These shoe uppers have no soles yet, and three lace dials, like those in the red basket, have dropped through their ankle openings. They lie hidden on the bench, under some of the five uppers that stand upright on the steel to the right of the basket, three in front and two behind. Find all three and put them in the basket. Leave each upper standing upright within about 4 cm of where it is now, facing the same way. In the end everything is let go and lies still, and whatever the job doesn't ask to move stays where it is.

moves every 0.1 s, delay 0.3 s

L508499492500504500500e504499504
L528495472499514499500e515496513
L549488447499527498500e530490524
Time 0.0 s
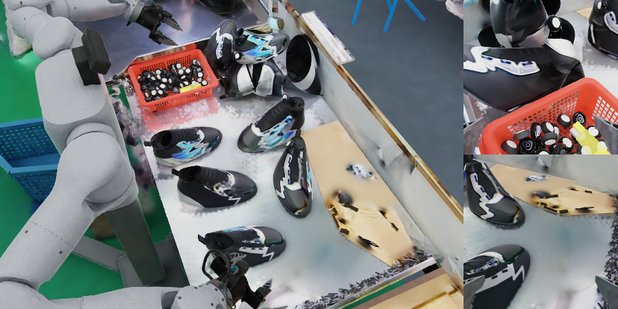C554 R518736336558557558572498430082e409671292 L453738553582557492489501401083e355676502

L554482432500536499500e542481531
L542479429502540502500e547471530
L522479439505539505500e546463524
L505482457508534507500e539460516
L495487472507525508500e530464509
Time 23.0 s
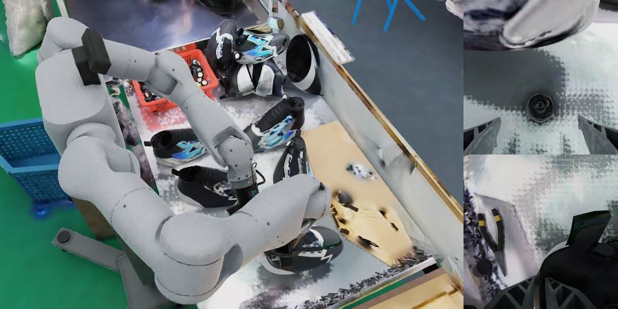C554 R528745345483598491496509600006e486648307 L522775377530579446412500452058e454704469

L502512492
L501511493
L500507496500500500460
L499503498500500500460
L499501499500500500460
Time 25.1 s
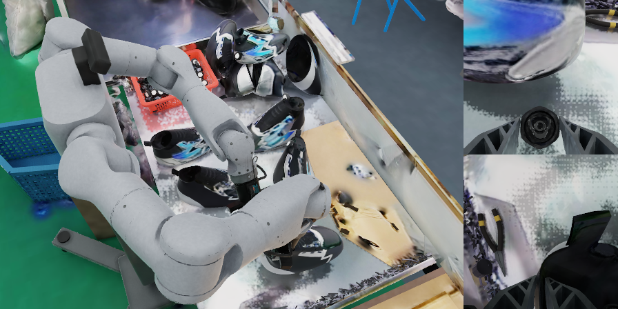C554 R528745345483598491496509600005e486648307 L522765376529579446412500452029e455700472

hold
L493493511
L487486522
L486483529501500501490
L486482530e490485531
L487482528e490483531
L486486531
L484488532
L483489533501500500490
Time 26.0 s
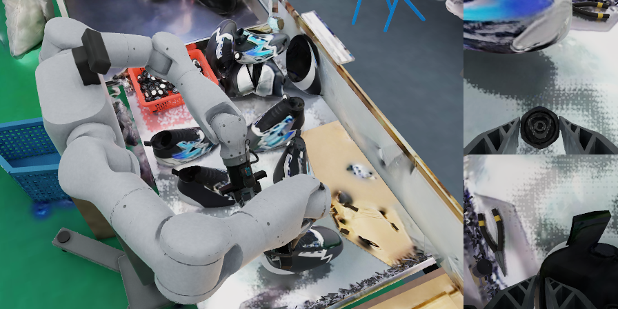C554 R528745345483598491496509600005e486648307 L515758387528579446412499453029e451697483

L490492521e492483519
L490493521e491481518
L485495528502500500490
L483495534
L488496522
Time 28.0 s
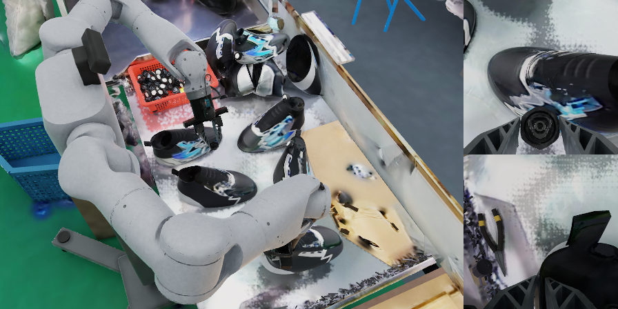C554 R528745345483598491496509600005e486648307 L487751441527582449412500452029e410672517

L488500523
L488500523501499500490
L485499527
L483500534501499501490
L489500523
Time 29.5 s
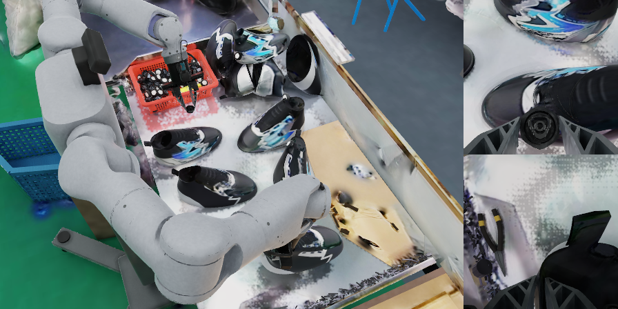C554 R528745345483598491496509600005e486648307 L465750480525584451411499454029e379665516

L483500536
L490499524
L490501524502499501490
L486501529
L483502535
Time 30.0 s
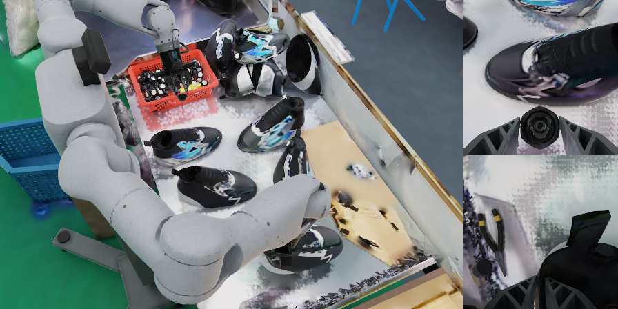C554 R528745345483598491496509600005e486648307 L459750492525584452411499453029e373664514

L489502524
L490509522
L487515524
L484518526
L487524521
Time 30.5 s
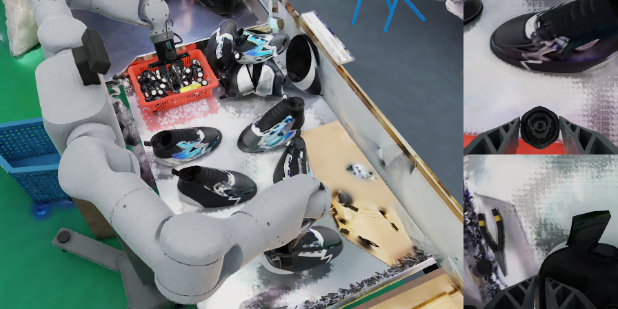C554 R528745345483598491496509600005e486648307 L453751504525585453412500453029e371664513

L489530518
L491525511
L493525507
L496529506
L494531504
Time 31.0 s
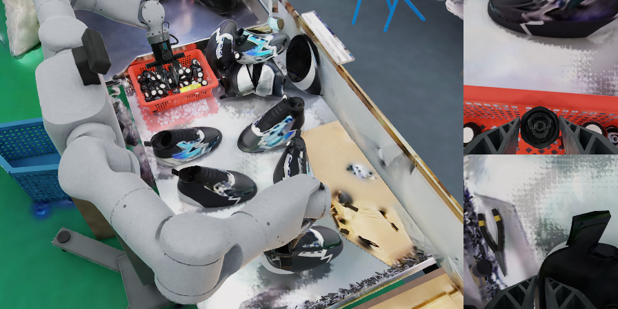C554 R528745345483598491496509600005e486648307 L448762515525585453412500453029e374665514

L495529503
L496523502
L497520502
L498511501500500501514
L498505500500500501514
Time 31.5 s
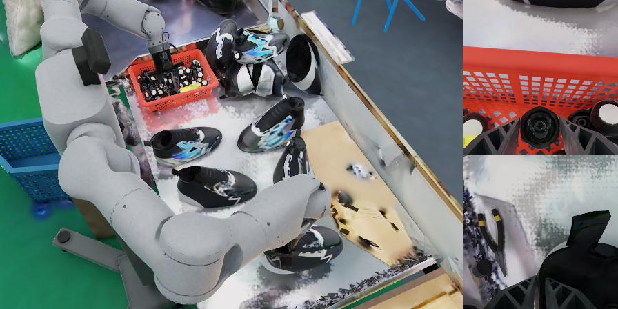C554 R528745345483598491496509600005e486648307 L446775517525585453412500453029e381668516

L499501500500500500512
hold
hold
hold
hold
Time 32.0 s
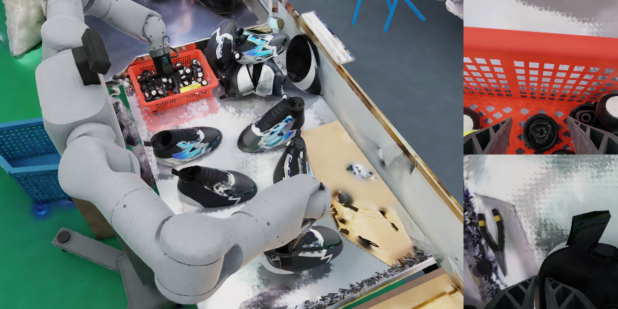C554 R528745345483598491496509600005e486648307 L446778518525585453412500453041e383669517

L500489500
L500477500
L504461501498496497500
L506452501496493495500
L510446503494491494516
L516442503493490493516
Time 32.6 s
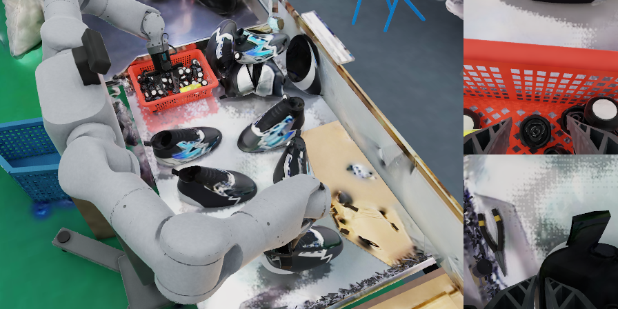C554 R528745345483598491496509600005e486648307 L445772517524584452412499452041e380667516

L524444505493490493510
L529447505494491493500
L531454505495492494500
L530458504495492494500
L525465503495494495500
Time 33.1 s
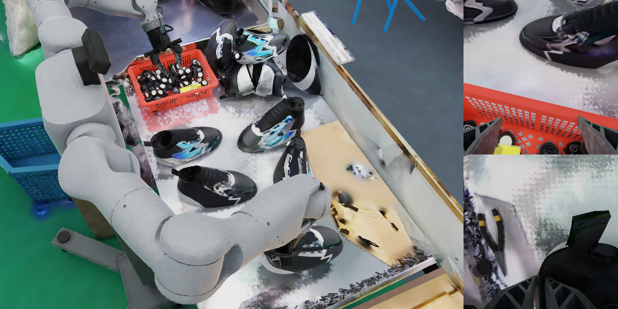C554 R528745345483598491496509600005e486648307 L453744518542574448422499437057e369663512

L522470503496495496500
L513483502498497498500
L505493501
hold
hold
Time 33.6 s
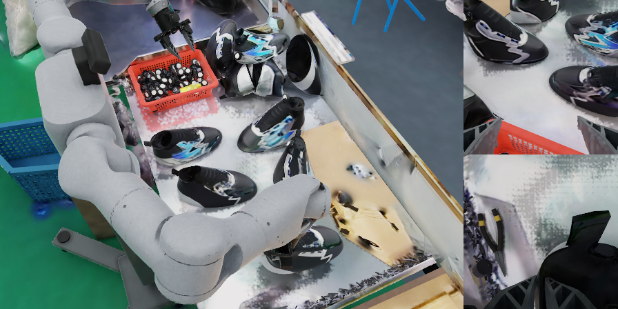C554 R528745345483598491496509600005e486648307 L464729519552567447429499429057e369663512

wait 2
R495503500e499501499
R482510502498501500496e496503495
R465517506e493507491
R450521510499500501496e490510488
R441521514e488513486
R438517518e488514487
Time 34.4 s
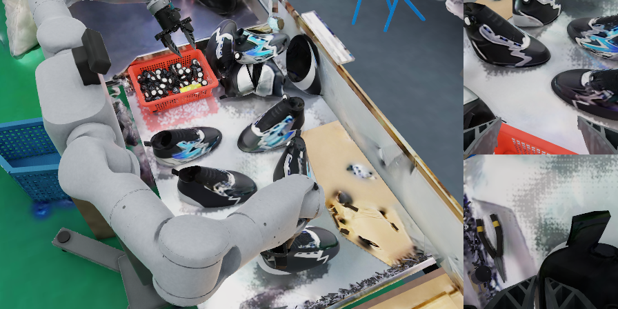C554 R521749346484598489497511599005e484649305 L465728519552567447429499429057e369663512

R441512519e488513488
R452507517503499501496e490511491
R468503511e492507493
R487500506e496503497
R498500502
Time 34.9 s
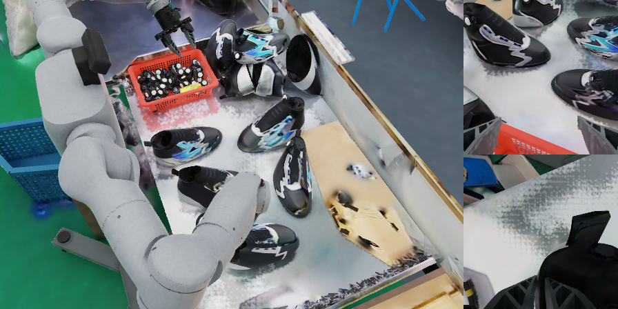C554 R494756354483598490497510599005e479654300 L465728519552567447429499429057e369663512

hold
hold
hold
hold
R501506500
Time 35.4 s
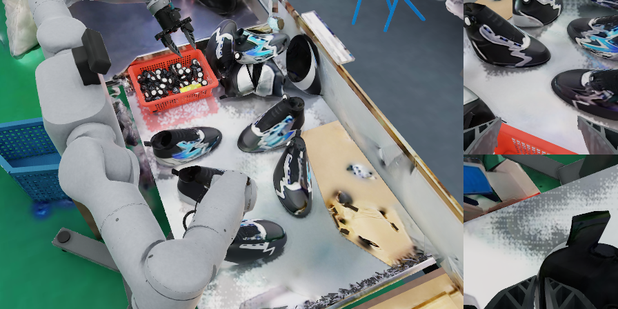C554 R491757356482598491497509600005e478655299 L465728519552567447429499429057e369663512

R501512499500501499496
R501513498
R499510498
R500509498
R500505499499500500525
R500502499499500500525
R500500500500500500518
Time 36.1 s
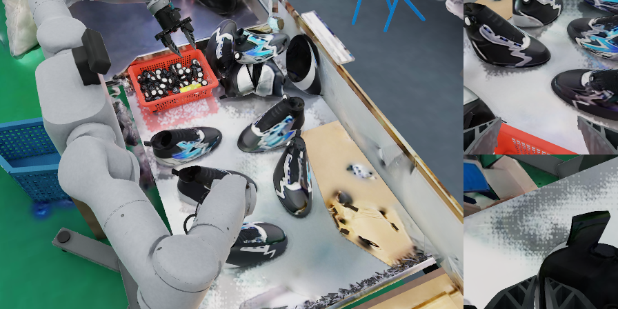C554 R491762356483598492498508600005e480655301 L465728519552567447429499429057e369663512

hold
hold
hold
hold
R500494500
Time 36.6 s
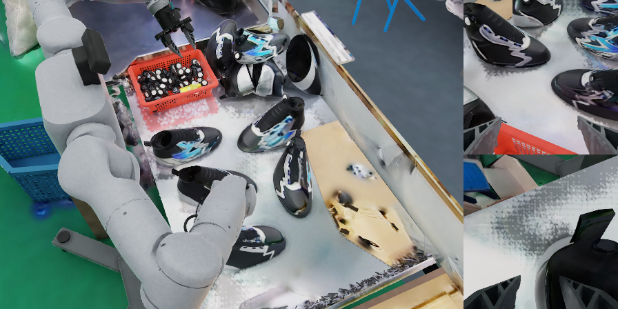C554 R491762355484598491498509600029e481654301 L465728519552567447429499429057e369663512

R501488501
R502485502
R502485502
R502485502
R501488502
R502488502
R502487502
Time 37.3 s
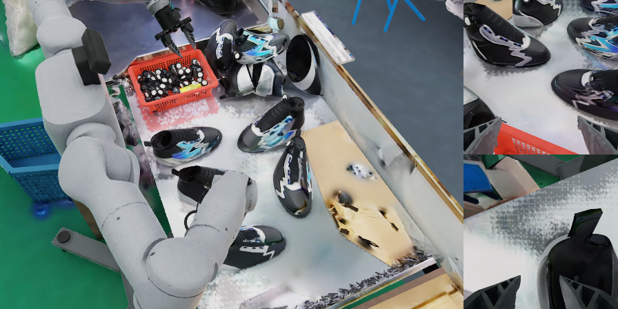C554 R492756355483598491498509600029e478655299 L465728519552567447429499429057e369663512

R503485503
R503485503e498494500
R503486503e499492500
R503491501
R502496500
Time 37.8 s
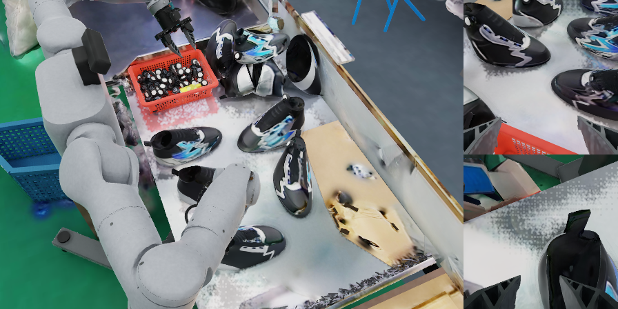C554 R492750356483598491499509600029e476656297 L465728519552567447429499429057e369663512

hold
hold
hold
hold
hold
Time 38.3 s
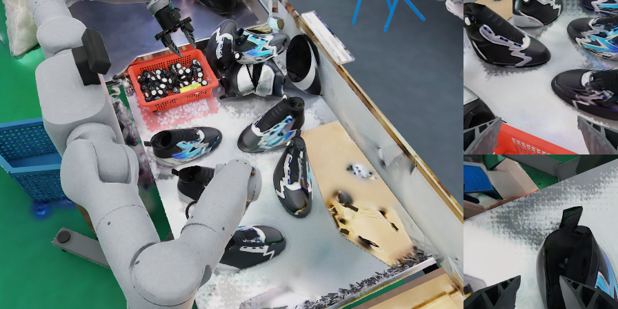C554 R493747357484598491499509600029e476654298 L465728519552567447429499429057e369663512

hold
R501499502e504496503
R505497509500501498500e511488510
R510495521500502496500e521480520
R511495535501501495500e531476532
R505499552502499496500e539477544
R494503569505496497500e544483556
R479507584509493499500e544493564
R462509590511492502500e540505568
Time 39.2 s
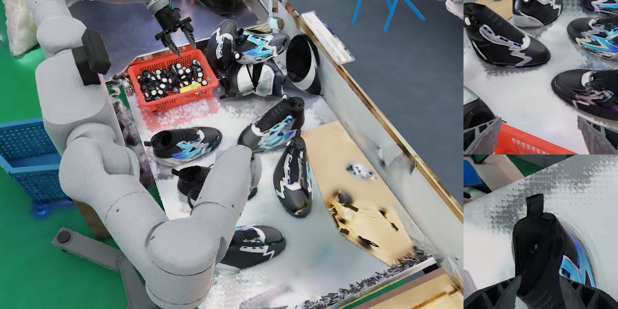C554 R497745371489599495503506600029e486647310 L465728519552567447429499429057e369663512

R447509589512492505500e534515567
R440506579512493507500e526520560
R445502561510495507500e517520547
R463500538506496505500e509515530
R484500516503498503500e504507513
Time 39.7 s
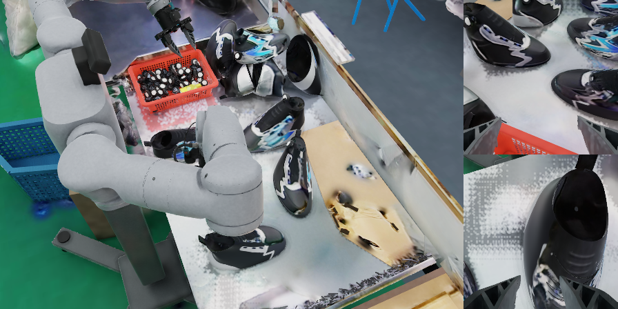C554 R482747410487598512494487599029e503646335 L465728519552567447429499429057e369663512

R496501505
hold
hold
hold
R502506500500499499500
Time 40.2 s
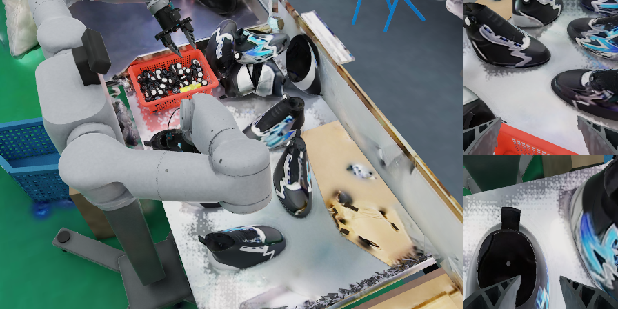C554 R470747424481596519491479597029e507651347 L465728519552567447429499429057e369663512

R504512499500497499500
R504515499500496500500
R503515499500496500500
R503514499500496500500
R500514500
R499513502
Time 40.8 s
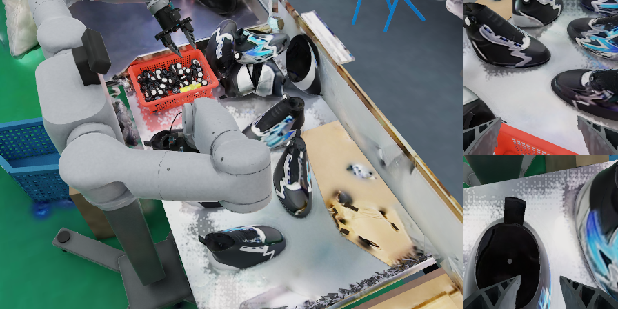C554 R471751423481596518487479597029e507652348 L465728519552567447429499429057e369663512

R497513502
R498512502
R498509502
R498508502
R499508502
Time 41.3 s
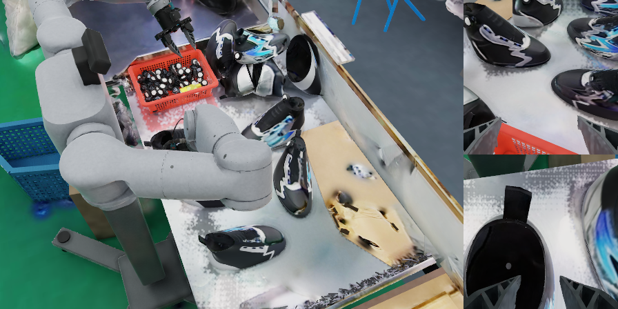C554 R471758424480596518484479597029e508656351 L465728519552567447429499429057e369663512

R499506501
R500503501500500500472
R500501501500500500472
R501501500500500500485
R501501498
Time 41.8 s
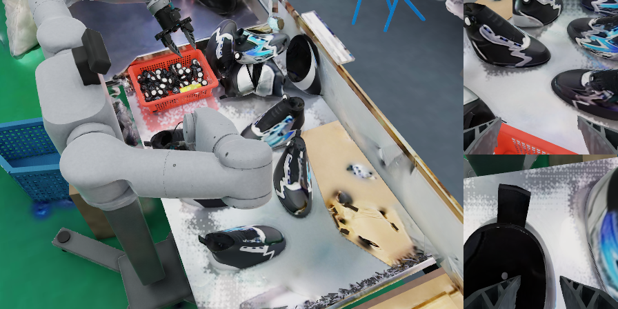C554 R470761424480596517485479597023e508658353 L465728519552567447429499429057e369663512

R501501498
R501501498
R501495498
R501489498
R500485500
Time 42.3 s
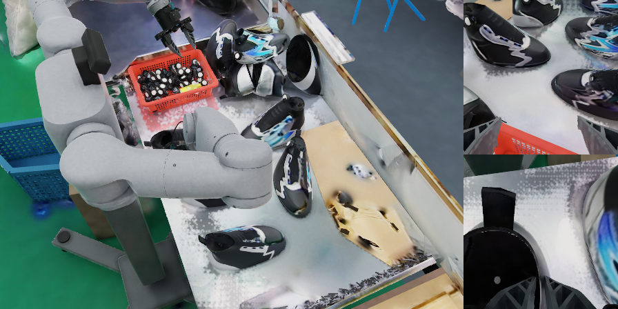C554 R470761425480596518484479596005e508658353 L465728519552567447429499429057e369663512

R501483502
R501485502
R502491502
R501496502
R500498501
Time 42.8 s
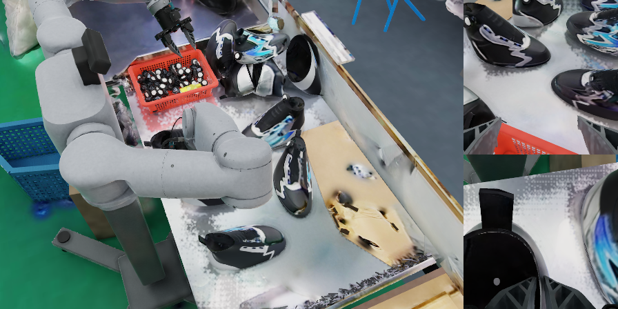C554 R470756424479596517484480597005e508655351 L465728519552567447429499429057e369663512

hold
hold
R501498501
R501498501
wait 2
R506490497500501500497e499495492
R519467488498503500497e494483474
R532437478498504501497e486471453
R536415473e476467438
R533409470504501498497e469474435
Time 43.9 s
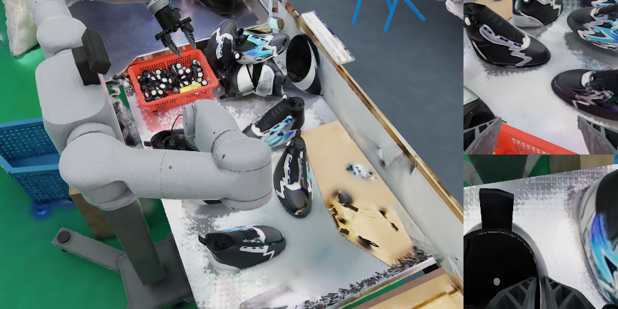C554 R472750421478597514486482597005e505651344 L465728519552567447429499429057e369663512

R523421472505498497497e468484444
R514448481505499496497e477493463
R507477493503500497497e489498483
R502494499
hold
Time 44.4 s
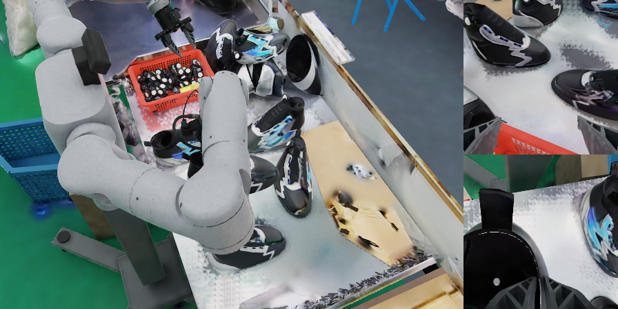C554 R483715408478596515485481597005e496641323 L465728519552567447429499429057e369663512

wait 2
R499509505500501501497e504501506
R496534516498502502497e515504523
R488566527496503502497e527511545
R475589532496501502497e533522562
R463594529498497501497e529532566
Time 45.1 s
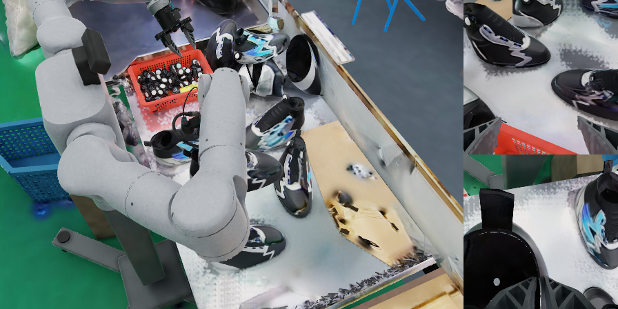C554 R484714409480596518486479597005e495642322 L465728519552567447429499429057e369663512

R458581522500495500497e520534559
R465553513501495501497e511526541
R481523504500496501497e504513519
R495506501
hold
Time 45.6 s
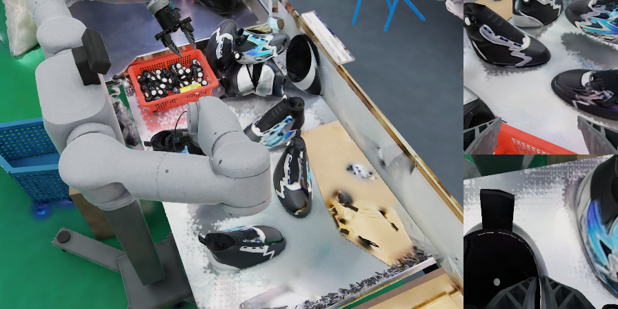C554 R471753424480596518486479597005e507652347 L465728519552567447429499429057e369663512

hold
hold
R500507500
R501513500
R500515499
R499513499
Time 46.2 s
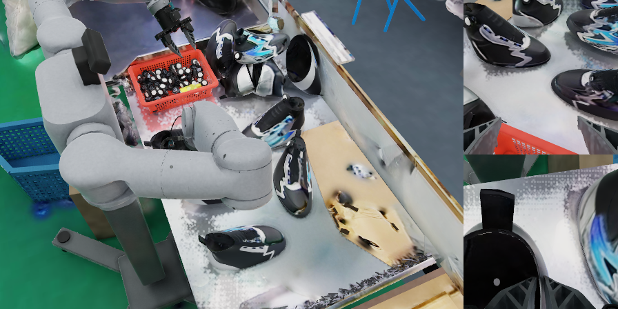C554 R470755424480596518484479597005e508655351 L465728519552567447429499429057e369663512

R499510499
R499506499500500500527
R499503500500500500527
R499501500500500500519
hold
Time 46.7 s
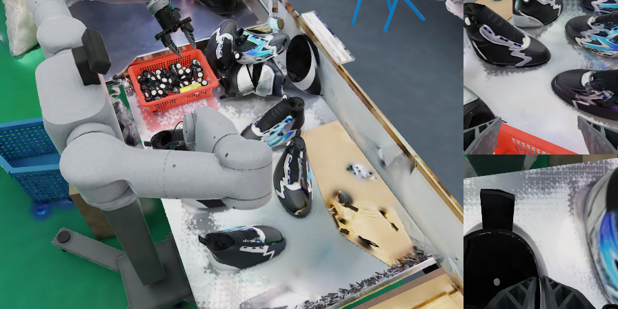C554 R470761424480596517484479597011e508658352 L465728519552567447429499429057e369663512

hold
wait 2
R501495499
R502489498
R503484498
R503483498
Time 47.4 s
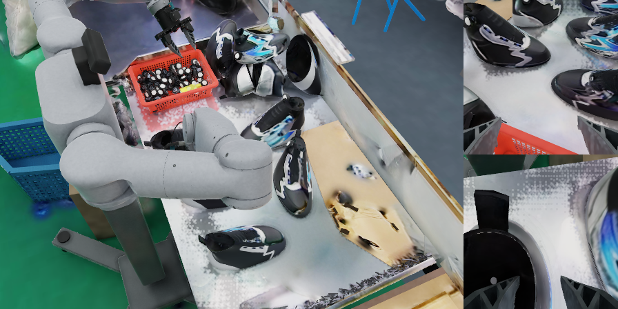C554 R470761424480596517484479597030e508657352 L465728519552567447429499429057e369663512

R503484498
R503487499
R504487499
R504486498
R504484497
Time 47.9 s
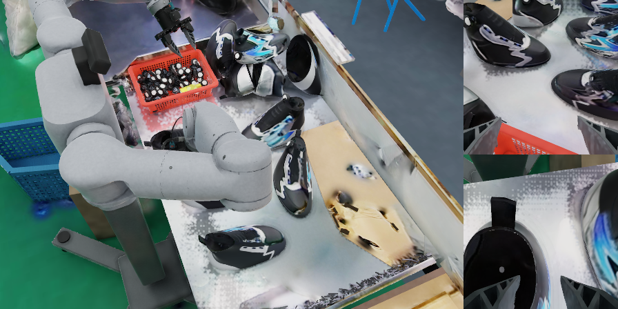C554 R471754423480596517484479597030e507654349 L465728519552567447429499429057e369663512

R504484497
R503490499
R502496500
hold
hold
